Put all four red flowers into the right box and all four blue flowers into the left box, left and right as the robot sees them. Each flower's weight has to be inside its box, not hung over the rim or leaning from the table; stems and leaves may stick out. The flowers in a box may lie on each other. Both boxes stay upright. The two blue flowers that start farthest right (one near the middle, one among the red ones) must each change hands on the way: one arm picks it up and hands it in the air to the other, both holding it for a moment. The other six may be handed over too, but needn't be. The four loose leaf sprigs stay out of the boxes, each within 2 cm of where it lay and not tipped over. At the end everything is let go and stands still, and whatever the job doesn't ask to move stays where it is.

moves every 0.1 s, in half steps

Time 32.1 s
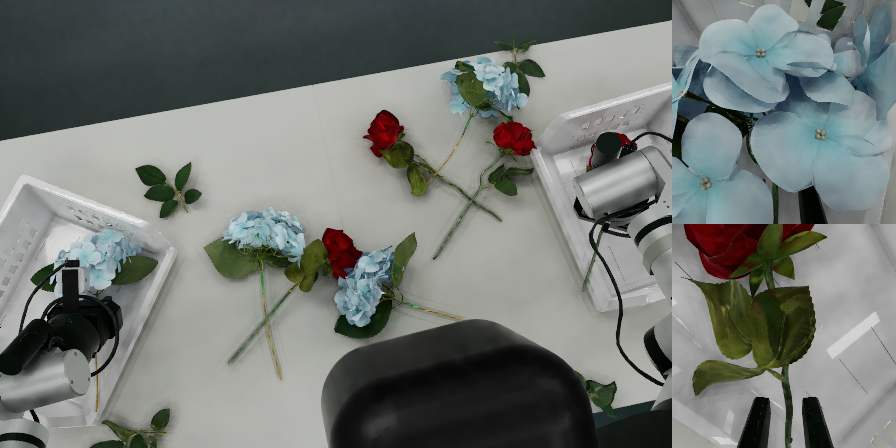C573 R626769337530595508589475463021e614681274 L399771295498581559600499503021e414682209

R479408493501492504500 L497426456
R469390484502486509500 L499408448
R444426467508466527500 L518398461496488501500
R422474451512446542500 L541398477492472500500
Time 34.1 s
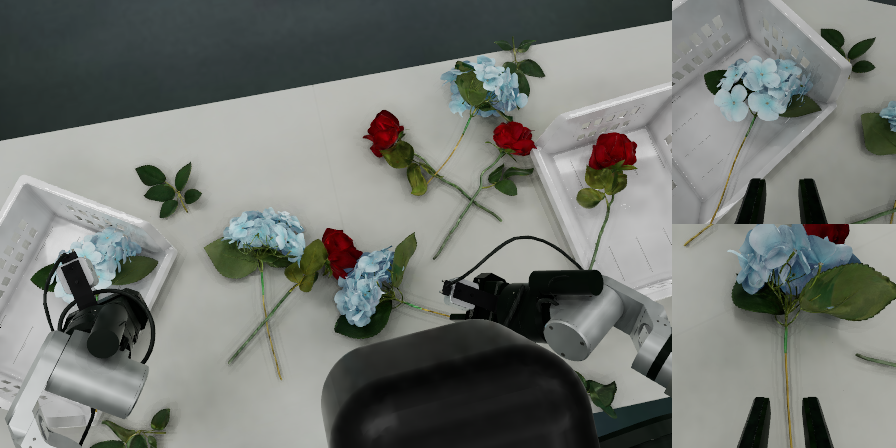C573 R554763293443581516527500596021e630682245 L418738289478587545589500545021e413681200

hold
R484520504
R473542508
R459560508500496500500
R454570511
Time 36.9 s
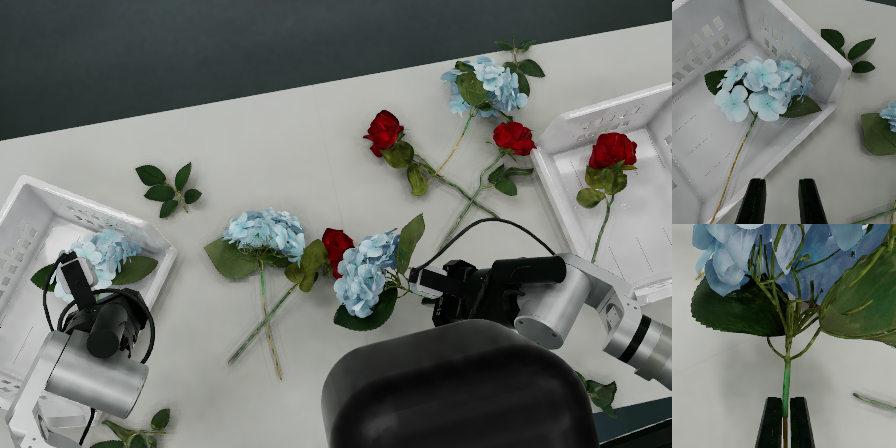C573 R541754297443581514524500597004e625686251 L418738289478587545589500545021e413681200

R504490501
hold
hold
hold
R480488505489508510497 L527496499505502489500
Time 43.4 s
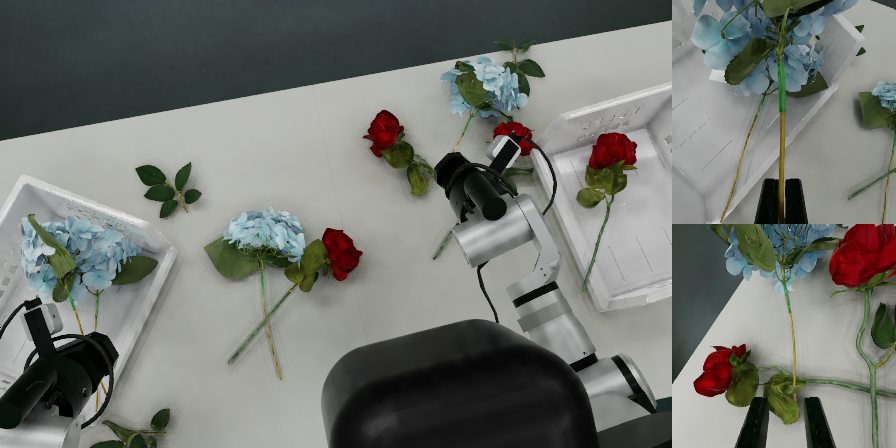C573 R557761355491574566577547457023e586706255 L407743275494585552592484536003e412671183

R506500501 L380544486485496533498
L416570497490496522498e510542532
L448588511495498513498e521560540
L483590516
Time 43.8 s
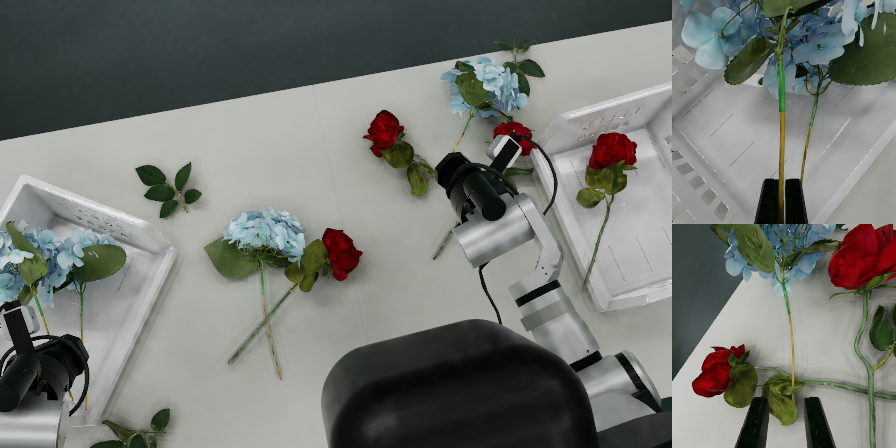C573 R557761356492574566577547457023e588705256 L391758275480586547592500539003e413677189

L494580517
Re515494506 L499564510
Re517494506 L501554502
L502530499498500500520
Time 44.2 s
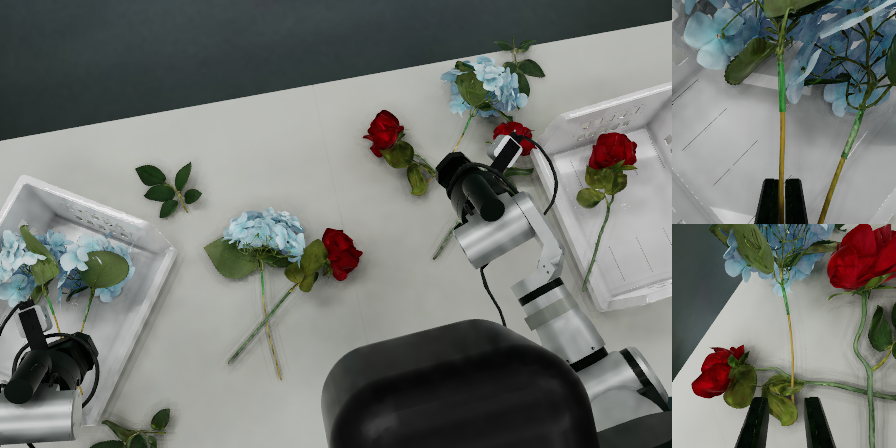C573 R557761356492575566577547457023e589705257 L390770277480586546592500539005e416684194

L504510499498500500520
L502500500500500500514
hold
hold
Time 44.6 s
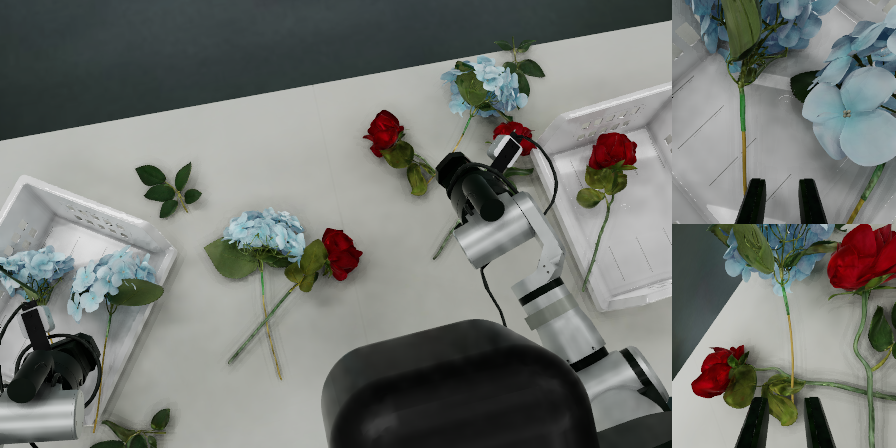C573 R557761356492575566577547457023e589705257 L390770277480587546592500539021e417684195

hold
hold
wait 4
R497520514 L502474490
R495540528500498500500 L507448481
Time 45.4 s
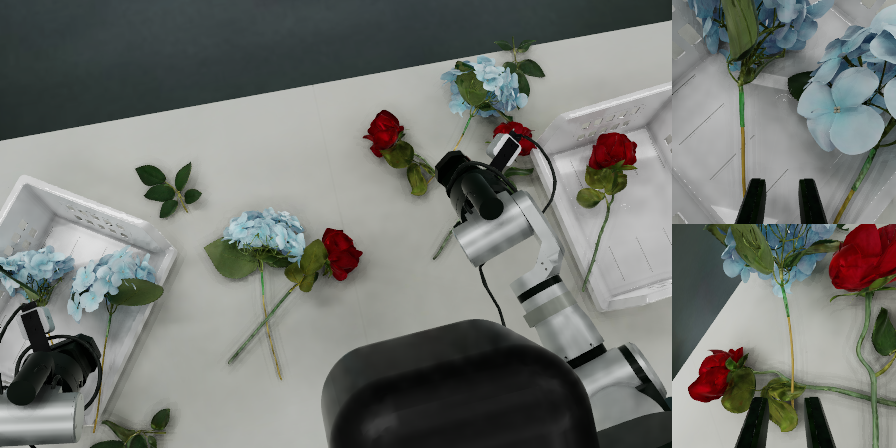C573 R557764358491574566577547457023e588704259 L391767276481587546592499540021e416683193

R492558539 L515414483
R490566547500498498500 L524394488
R490558541 L553402518501498502500
R490544530 L580422543500496502500
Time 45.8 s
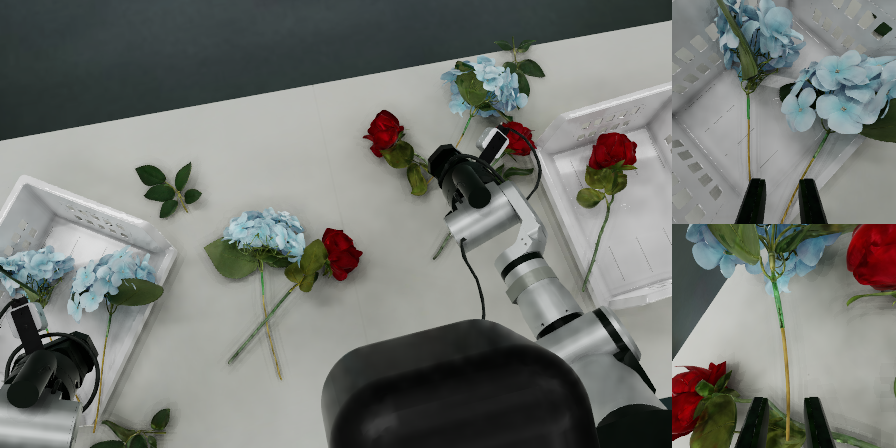C573 R556776366491574567577547458023e579699271 L399749276479587545591501542021e413677188

R494536525498498500493 L596440562502496499500
R492534523498498500493 L594448568502496499500
R494518515500500500479 L577464553
R492502506500500500483e470472527 L559472542502500500500
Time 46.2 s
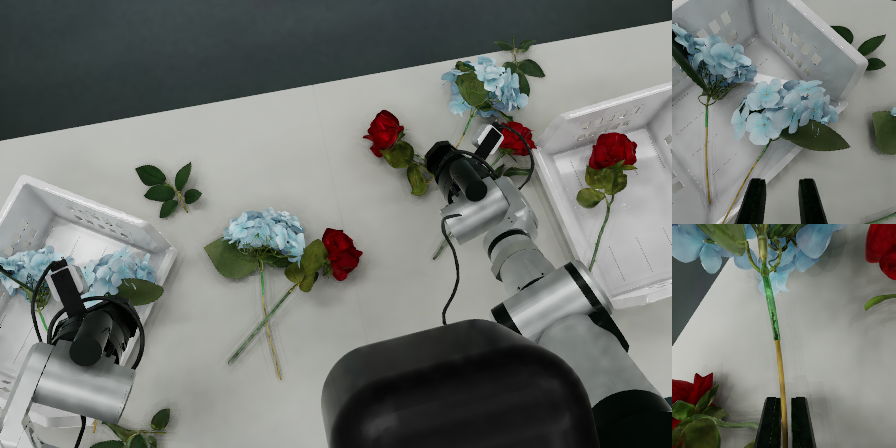C573 R556781370491574567577547458004e569691282 L415739287477587545589500545021e415683197

R496500501500498500495 L530488520
L513496507
hold
hold
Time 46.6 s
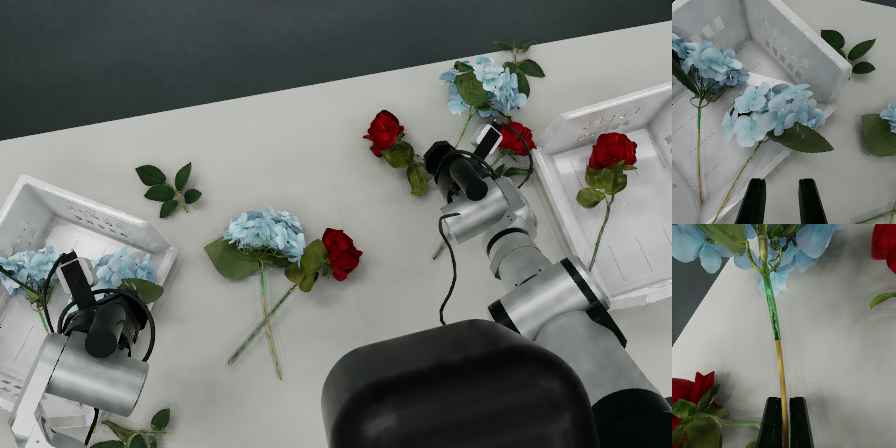C573 R555781370490574567578547459003e568690283 L418738289477586545589500545021e416684199

R511486513506500493498
R522474526514500487498
R523466533518500486498
R522466528518500486498e528532470
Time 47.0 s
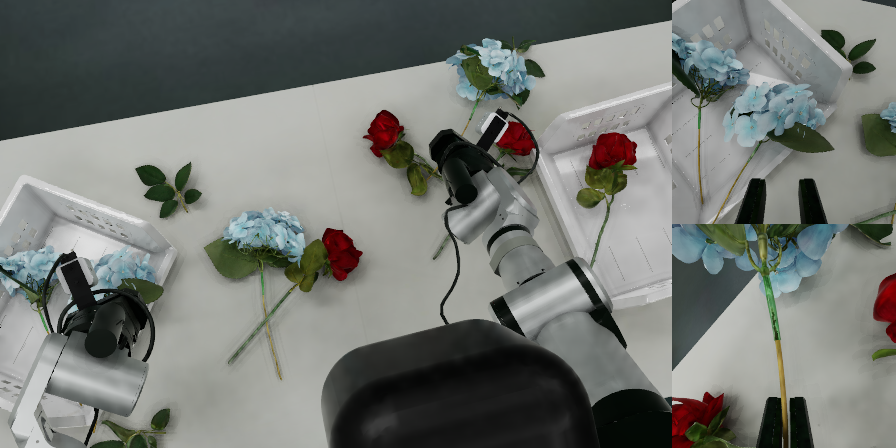C573 R559775376496567574582544464003e571691281 L418738289477586545589500545021e416684199

R524454512511500490498
R518438501506500493498
R509414488
R505402479
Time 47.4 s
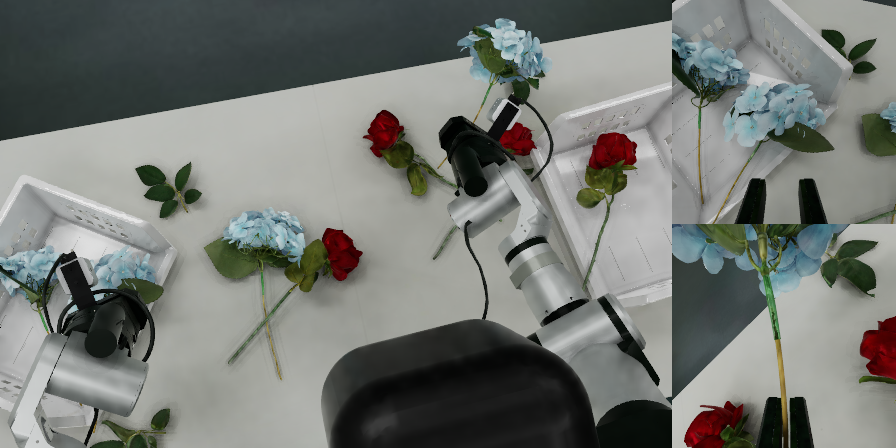C573 R562761376499565576583543465003e582698272 L418738289477586545589500545021e416684199

R504414483
R505436489
R504470493
R503492497
